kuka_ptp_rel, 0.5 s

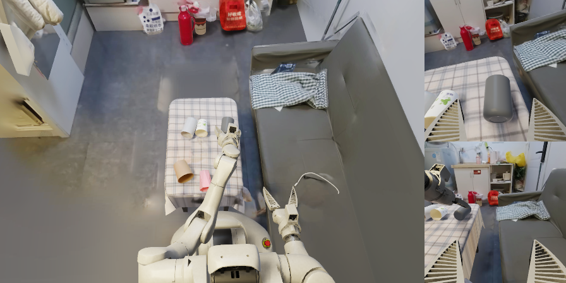R joints -127 9 7 -163 2 -17 10, 339 -262 176, 93 -1 -37, -1 -100 -1, 119. L joints 27 -23 21 -86 6 65 22, 704 -58 107, 78 -5 -62, -17 -98 -14, 119. Camera -22 60 1354, 47 -2 -88, -4 -100 0

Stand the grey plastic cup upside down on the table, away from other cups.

L: PTP_REL {A1 -8.91, A2 3.40, A3 -0.11, A4 22.79, A5 -9.62, A6 -16.22, A7 3.23}
